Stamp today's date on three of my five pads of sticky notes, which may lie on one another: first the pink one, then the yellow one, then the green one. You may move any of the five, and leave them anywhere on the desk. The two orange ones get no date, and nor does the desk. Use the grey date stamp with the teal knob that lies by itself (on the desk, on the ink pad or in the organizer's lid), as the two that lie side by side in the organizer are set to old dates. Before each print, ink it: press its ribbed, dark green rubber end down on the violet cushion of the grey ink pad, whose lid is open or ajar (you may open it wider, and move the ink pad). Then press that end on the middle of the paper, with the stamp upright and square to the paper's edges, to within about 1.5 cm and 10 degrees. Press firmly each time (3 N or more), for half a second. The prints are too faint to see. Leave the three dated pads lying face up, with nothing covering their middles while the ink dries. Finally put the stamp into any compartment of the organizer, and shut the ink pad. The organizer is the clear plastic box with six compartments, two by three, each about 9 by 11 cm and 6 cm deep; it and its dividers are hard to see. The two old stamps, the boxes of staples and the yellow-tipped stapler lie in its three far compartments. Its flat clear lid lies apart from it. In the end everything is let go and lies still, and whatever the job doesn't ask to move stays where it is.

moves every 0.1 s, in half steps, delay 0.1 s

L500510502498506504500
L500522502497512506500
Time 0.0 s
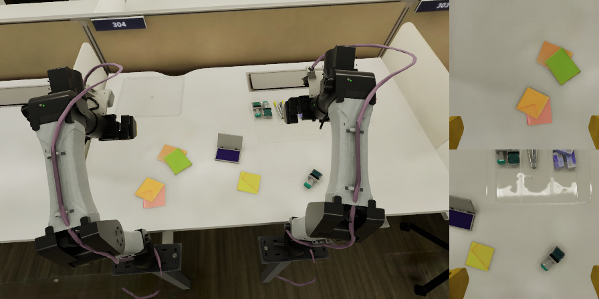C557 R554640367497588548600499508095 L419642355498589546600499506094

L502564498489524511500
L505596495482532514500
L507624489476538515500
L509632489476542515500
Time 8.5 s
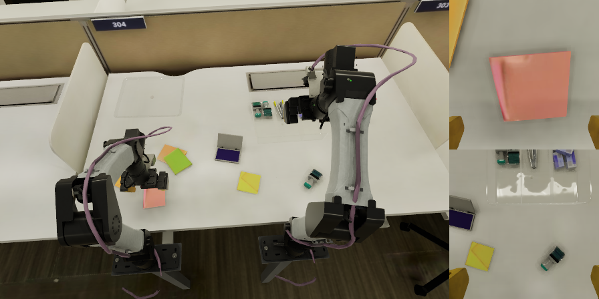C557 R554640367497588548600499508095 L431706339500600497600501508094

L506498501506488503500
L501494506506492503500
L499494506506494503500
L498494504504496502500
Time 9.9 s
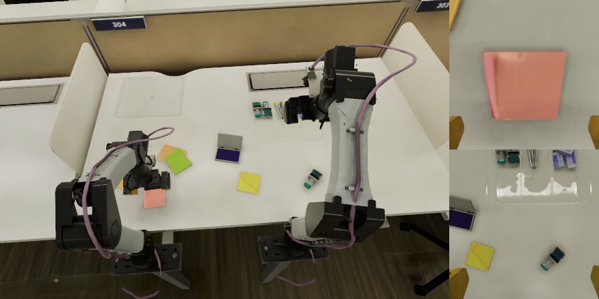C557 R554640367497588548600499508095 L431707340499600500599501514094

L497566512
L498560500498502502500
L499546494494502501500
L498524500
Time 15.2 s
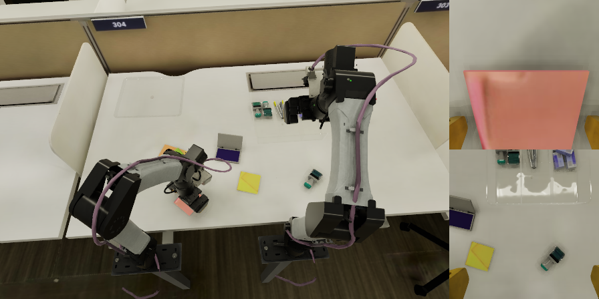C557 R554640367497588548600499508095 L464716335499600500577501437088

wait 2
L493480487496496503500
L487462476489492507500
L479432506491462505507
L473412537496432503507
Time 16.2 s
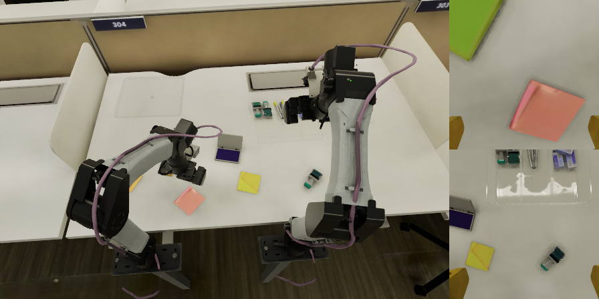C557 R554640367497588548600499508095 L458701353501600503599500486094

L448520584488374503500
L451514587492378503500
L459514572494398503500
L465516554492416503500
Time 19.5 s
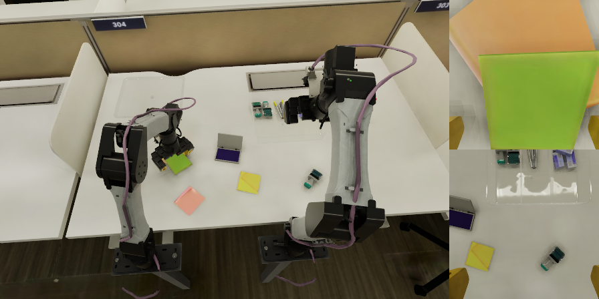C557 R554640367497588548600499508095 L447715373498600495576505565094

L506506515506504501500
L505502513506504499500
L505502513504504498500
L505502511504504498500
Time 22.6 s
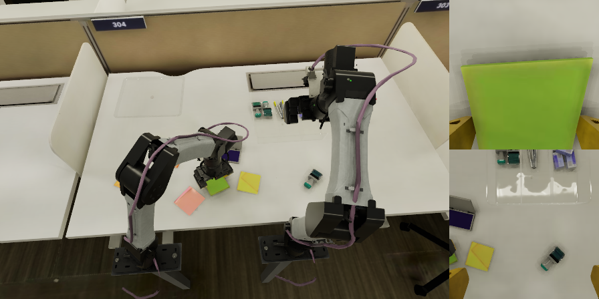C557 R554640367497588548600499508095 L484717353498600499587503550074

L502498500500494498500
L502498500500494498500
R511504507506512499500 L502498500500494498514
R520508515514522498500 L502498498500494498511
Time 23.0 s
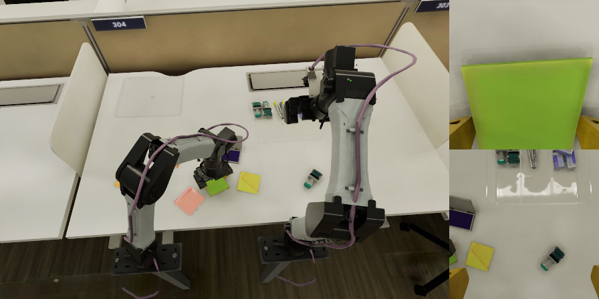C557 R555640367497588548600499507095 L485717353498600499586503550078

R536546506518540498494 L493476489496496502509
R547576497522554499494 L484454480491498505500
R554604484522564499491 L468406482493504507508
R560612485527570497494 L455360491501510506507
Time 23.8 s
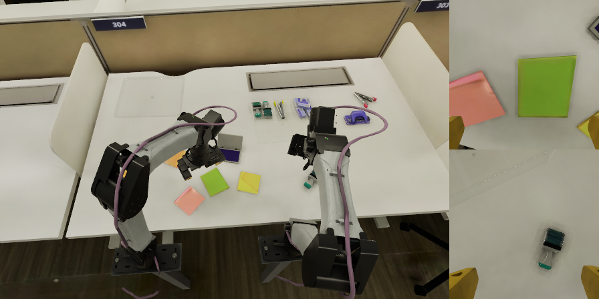C557 R566680356524585547590499457077 L470691355497600507587499549093

R550596488521552494495 L350406478514530518500
R542578489517544494500 L352410478514532518500
R531550494513532495500 L357412481516532516500
R523536495509522495500 L361414483516534514500
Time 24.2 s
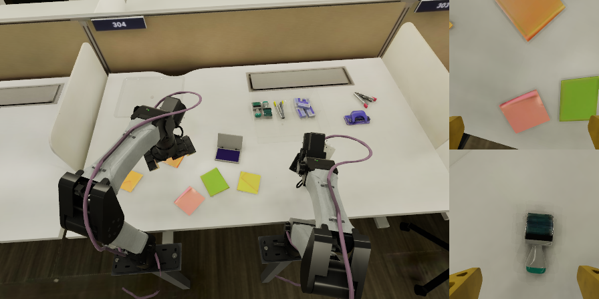C557 R570697351533584542579499439073 L447677354493598516590500543093

R518520498506514497500 L366408490518534514500
R514512500504510497500 L371396497523534513500
R512502501502508496500 L381392502527532509500
R510502499502506496500 L389394501527530509500
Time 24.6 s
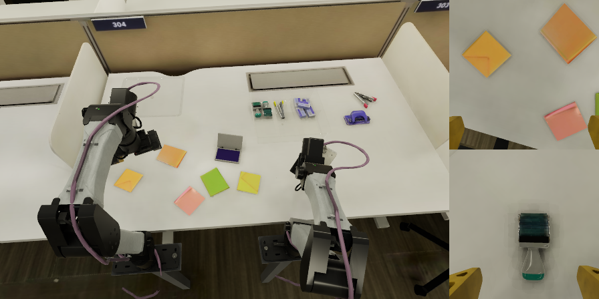C557 R571699352535583542577500436073 L423664354488596525592501539093

R510502497500506496500 L411410500523524509500
R508502497500506496500 L434424500519522506500
R508502497 L456444501513516506500
R504504497 L465458504512510503500
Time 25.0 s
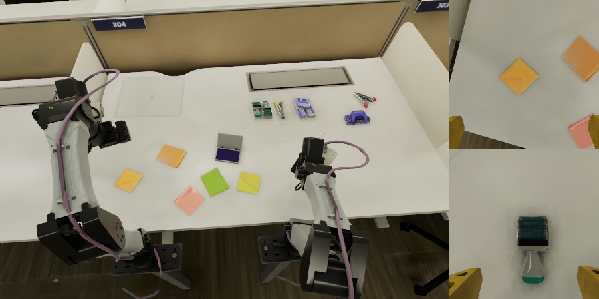C557 R572699352537583542576499435073 L407652354485593535593501536093

R502504498 L483472504508510503500
L496478503508508501500
L504482502508508501500
L504482502508508501500
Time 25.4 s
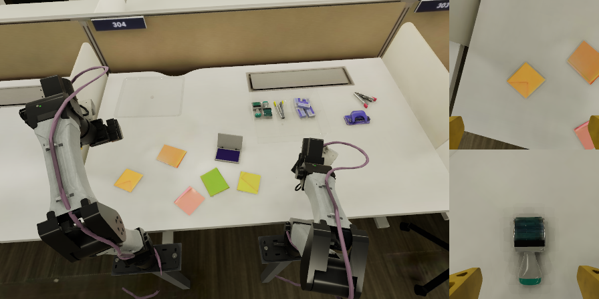C557 R572699351538583542575499434073 L405651354486593535594501535093

L502482502508506503500
L502482502508506503500
L502482502508504503500
L502484502508504503500
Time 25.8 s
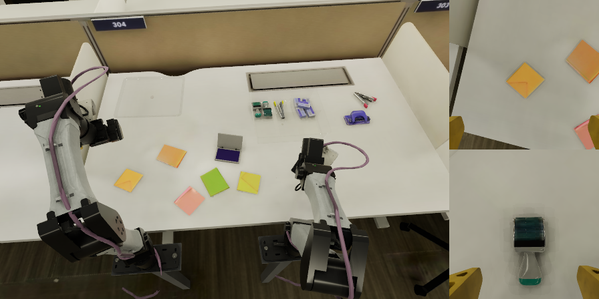C557 R572699351538583542575499434073 L405651354486592536594501533093

L500486502506502503500
L500488502
L498492502
hold
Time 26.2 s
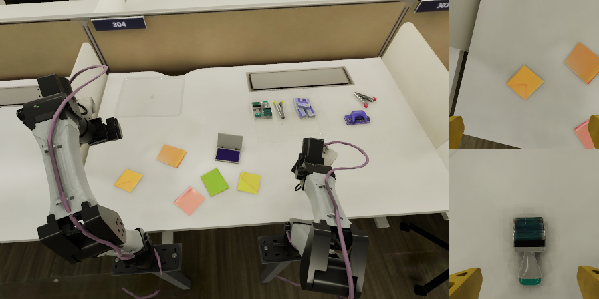C557 R572699351538583542575499434073 L405649354486591538595501532093

hold
hold
R513488526520500488494
R526476551541502477494
R535480563559504465486
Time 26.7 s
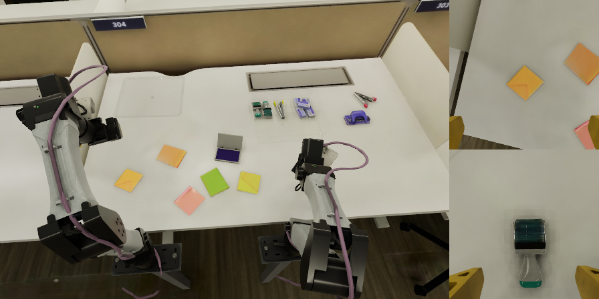C557 R573701353541580545574500433068 L405649354486591538595501532093

R538478569574506454489
R528502556561502461490
R519518543546500471495
R511524525524500483500
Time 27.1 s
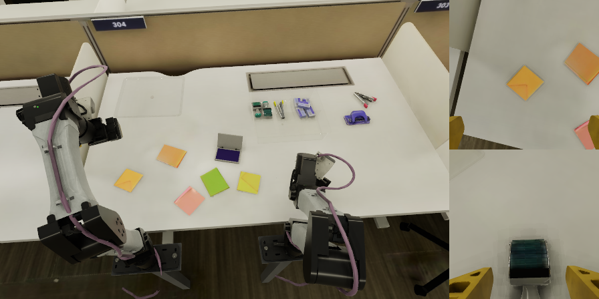C557 R577711355552564557573500432054 L405649354486591538595501532093

R503530510507498491500
R502500516511498493500
R500492514508496497500
R499492508504496497500
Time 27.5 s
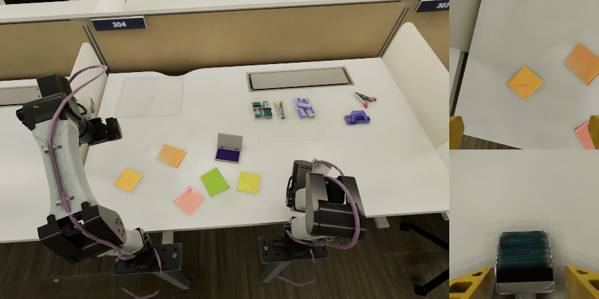C557 R577715355554561557573499432054 L405649354486591538595501532093

R499492508
R499492508
R499494506
R499496506502498498467
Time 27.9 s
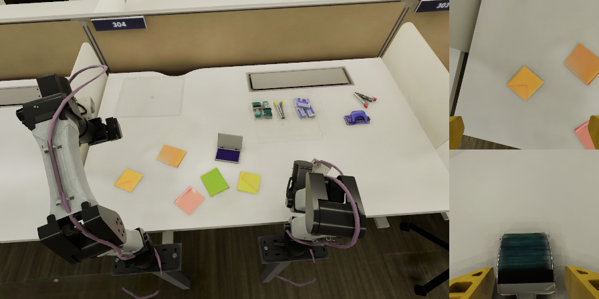C557 R577715355554560558574499432054 L405649354486591538595501532093

R500496504500498500467
R498498502500498500483
R498500502500500500485
R498500502500500500485
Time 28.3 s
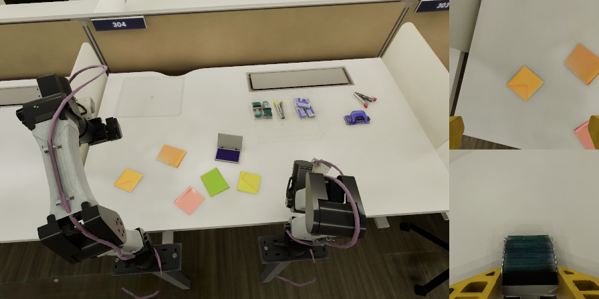C557 R577714356555560559574499433037 L405649354486591538595501532093

R498500502500500500485
hold
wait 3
R501500478484500500490
R501500458468498498490
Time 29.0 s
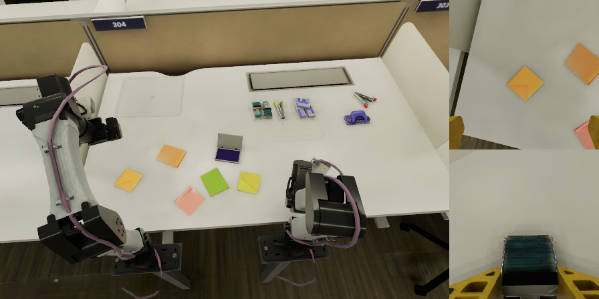C557 R577714356554560559575498433037 L405649354486591538595501532093

R479472469454478482490
R457450489443456467490
R428456510435434456490
R419472517430424447490
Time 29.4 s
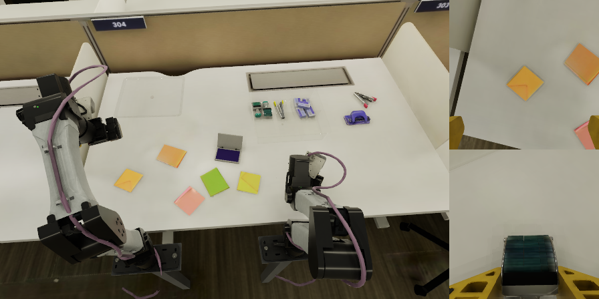C557 R569705358549563560585481451037 L405649354486591538595501532093

R418494508424420443490
R419500506422418440490
R418494510424418441490
R418488514426416441490
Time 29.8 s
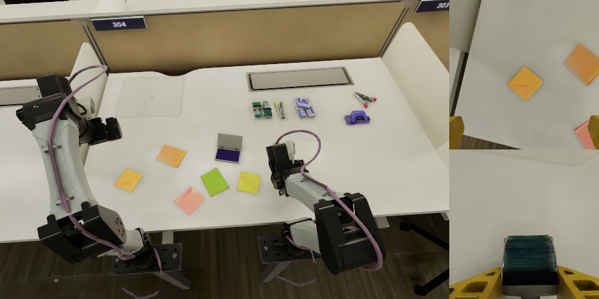C557 R553703363540572557586449503037 L405649354486591538595501532093

R420488513426416441490
R422488509424416441490
R423488507422414440490
R425488505422414440490
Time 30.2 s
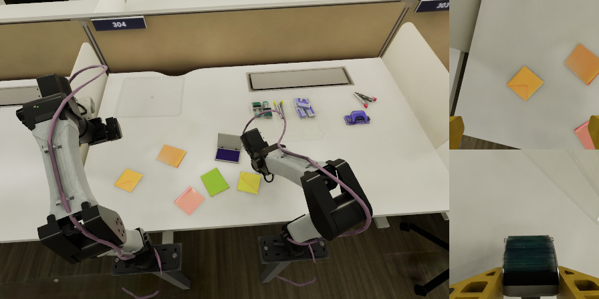C557 R536700369537579549557439555037 L405649354486591538595501532093

R425488503421412440490
R428490499419412440490
R428490497417412440490
R430490496415412437490
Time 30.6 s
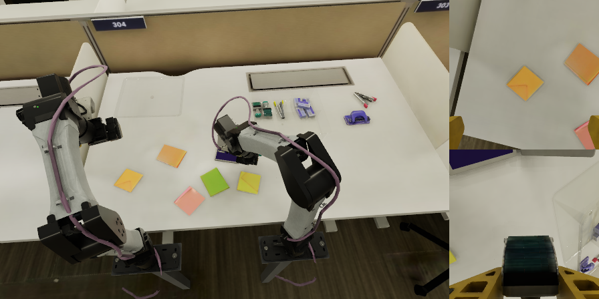C557 R519698375540582540510452587037 L405649354486591538595501532093

R432490498419416440490
R434490498422420442490
R446500500435434452490
R454510499446446459490
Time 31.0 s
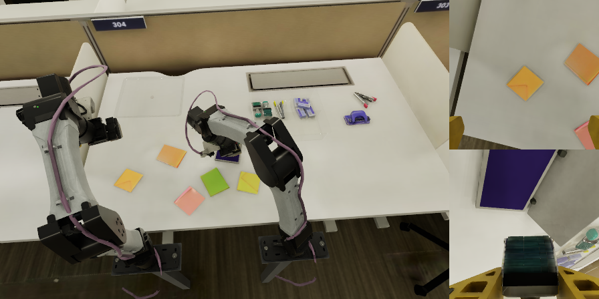C557 R502696382544583534466480592037 L405649354486591538595501532093

R481522490461468471490
R500530484472482479490
R515522480478492483490
R518512480481496488490
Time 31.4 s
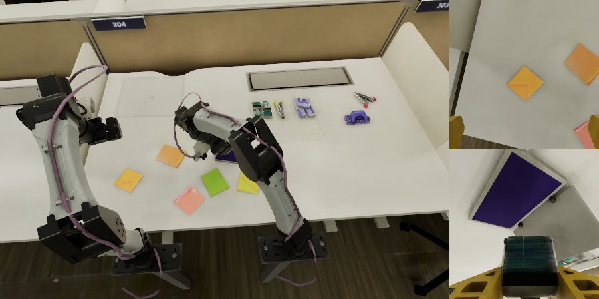C557 R497699383547583532453492588037 L405649354486591538595501532093

R516508482485498488490
R516504482485498490490
R516504482485498490490
R516504482485498490490
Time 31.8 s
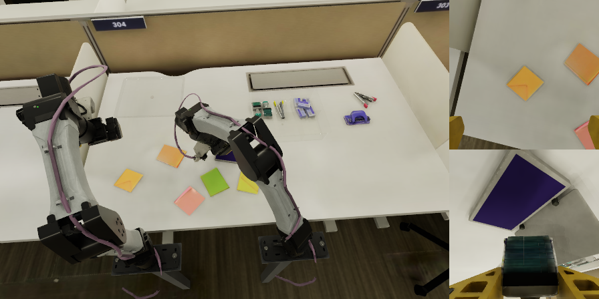C557 R497700383547582531453494588037 L405649354486591538595501532093

R514506484487498490490
R512506485491500493490
R509502491495500495490
R505500495
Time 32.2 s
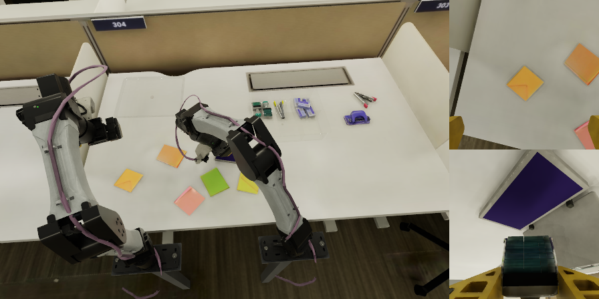C557 R499700381550582528452500588037 L405649354486591538595501532093

hold
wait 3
R496516503502500502490
R489532507503500504490
R489548505
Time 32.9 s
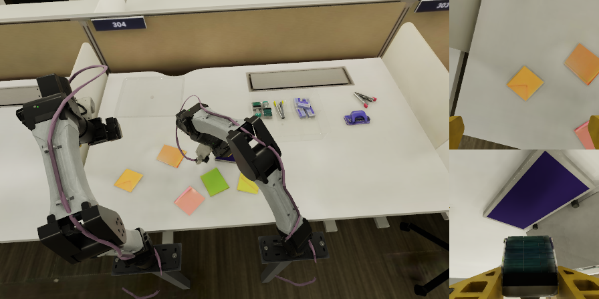C557 R499701381550582527452500588037 L405649354486591538595501532093

R492560501500502504490
R494558497496502503490
R492548497496502503490
R494538497
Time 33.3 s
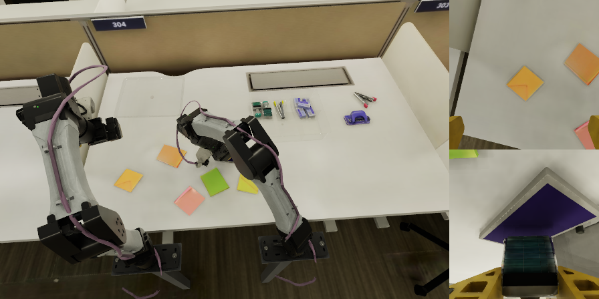C557 R498708380550583525452502588037 L405649354486591538595501532093

R498534496498502504490
R498532496
R498530496
R498530496
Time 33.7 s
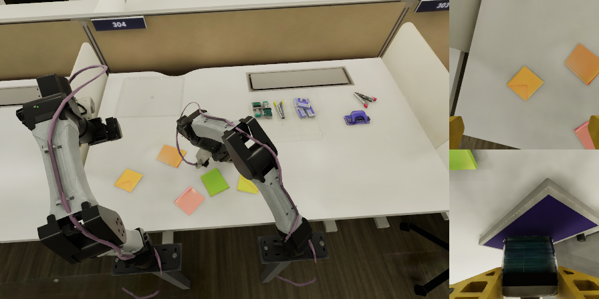C557 R498708380550583526452502588037 L405649354486591538595501532093

R498530496
R498530496
R498530496
R497530496
R497530496495502505490
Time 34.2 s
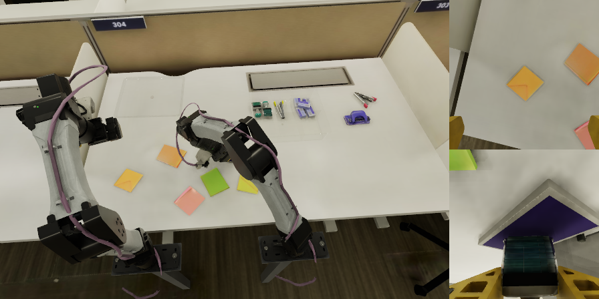C557 R498708380551582527451502587037 L405649354486591538595501532093

R497530496495504505490
R497528496495504505490
R497528496495504505490
R497528496495504505490
R497528496495504505490
R497528496495504505490
R497528496495504505490
R503512494498502500490
R511494493498500496490
R502456484
R495420473498500498490
R463418437500492500490
R428426407505482505490
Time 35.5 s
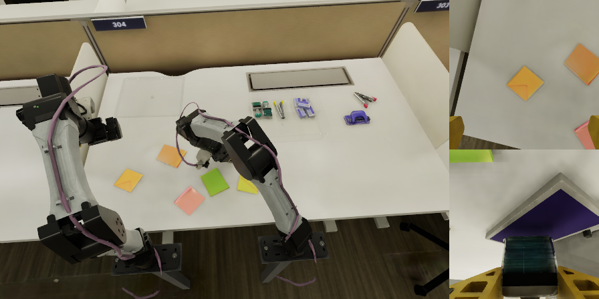C557 R498705378552582525451505587037 L405649354486591538595501532093

R410442378507474507490
R409454366505472505490
R421466372504476502490
R426472378504478502490
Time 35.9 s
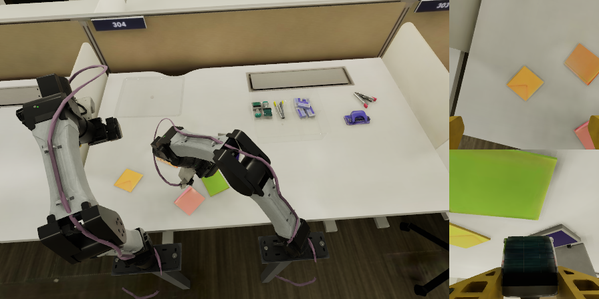C557 R480701357545582535435503576037 L405649354486591538595501532093

R431472389504480502490
R429470399503480504490
R437480422505484505490
R447500439504488502490
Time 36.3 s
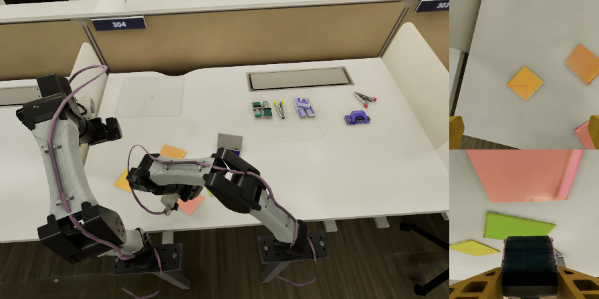C557 R467698339536583542424500565037 L405649354486591538595501532093

R476514465502494498490
R494518485
R502506498
hold
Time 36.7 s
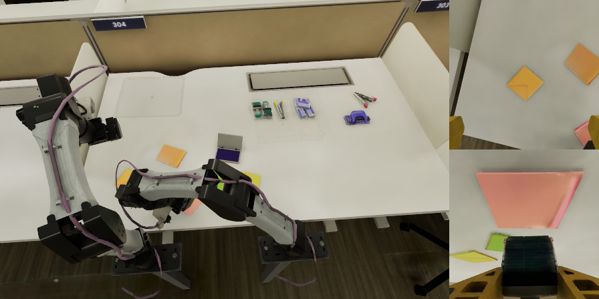C557 R464702334536583544421501562037 L405649354486591538595501532093

hold
R502496502
R502496502
R502496502
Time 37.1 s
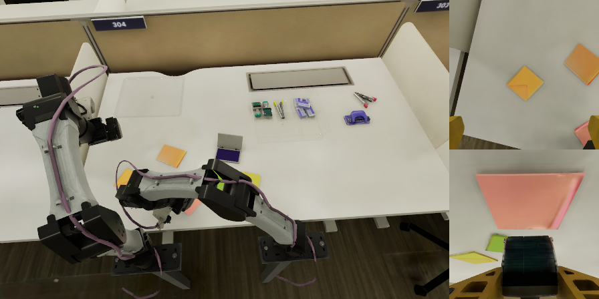C557 R464702334536583544422501562037 L405649354486591538595501532093

R502496502
R502496502
R502496502
R502496502
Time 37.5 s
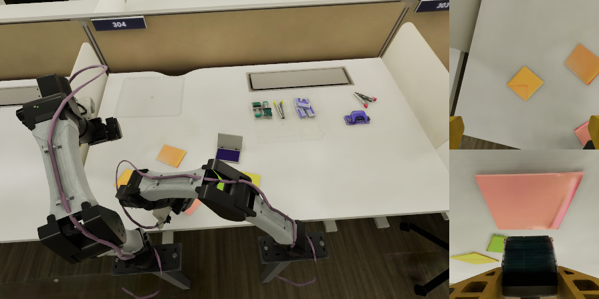C557 R464702334536583544422500563037 L405649354486591538595501532093

R502496502
R500496502
R500496502
R495514505
R491532509502500504490
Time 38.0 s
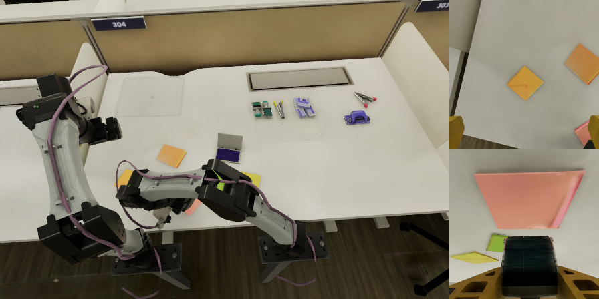C557 R464702334536582544422500563037 L405649354486591538595501532093

R493546507500502504490
R496558503
R496554502496502500490
R496550500494504499490
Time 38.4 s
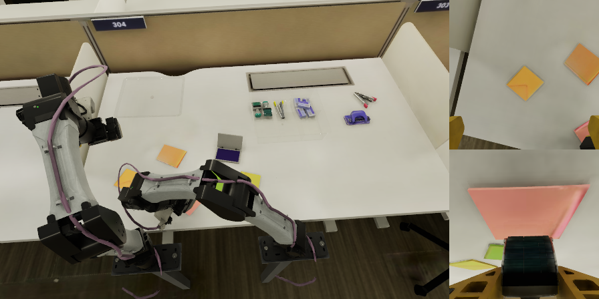C557 R464707334536582544422500563037 L405649354486591538595501532093

R498542498494504499490
R500538496492504499490
R502532496492504499490
R502532496494504499490
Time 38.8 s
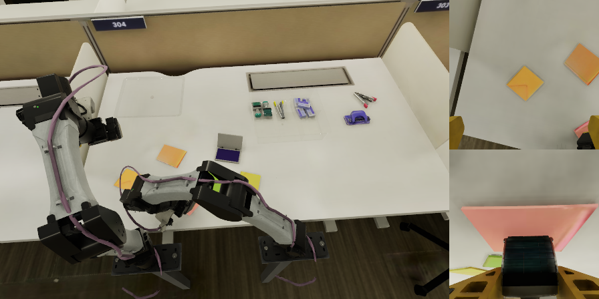C557 R464709335536582544422500563037 L405649354486591538595501532093

R500532496494504499490
R502532496492504499490
R502532496492504499490
R502532496492504499490
R500530498494502499490
R500530498494502499490
R502530498494502499490
R502530498494502499490
R502530498494502499490
R502530498494504499490
R502530498494502499490
R500530498494502499490
R502530498494502499490
R502530498494502499490
R506512501497502496490
R512496503501500492490
R517462510501500494490
R520428518498502496490
R545426560500512498490
R565428596500522502490
R583432619502528504490
R596436624502528502490
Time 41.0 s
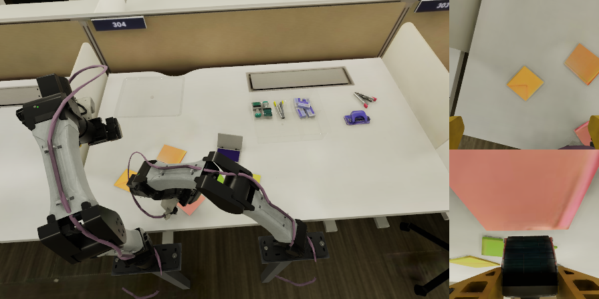C557 R473706348544582537432503573037 L405649354486591538595501532093

R595440616502524502490
R591442614504522500490
R580442608506520503490
R570440607508520503490
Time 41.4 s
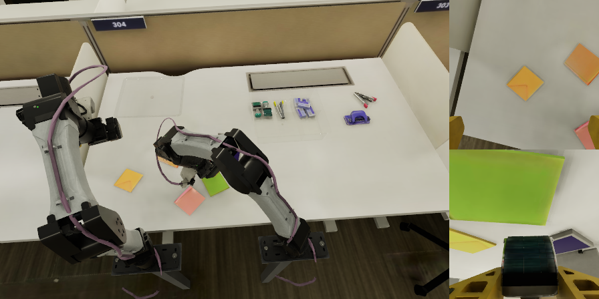C557 R490704367551582526448505585037 L405649354486591538595501532093

R550452591509516505490
R539470575508512503490
R526494539
R512506518
